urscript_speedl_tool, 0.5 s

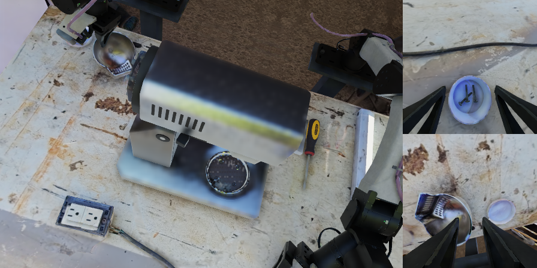R -179 690 565, -10 99 -12, -85 -3 52, 39. L 272 729 -12, -57 68 -46, -71 -13 69, 81. Camera 761, 12 90 41, 99 -13 0

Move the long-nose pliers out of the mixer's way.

speedl(in_tool([0.000, 0.000, -0.001, 0.01, 0.00, 0.00]), a=5) # right
rq_move(143) # right
speedl(in_tool([0.001, -0.001, 0.000, 0.00, 0.00, 0.00]), a=5) # left
rq_move(22) # left
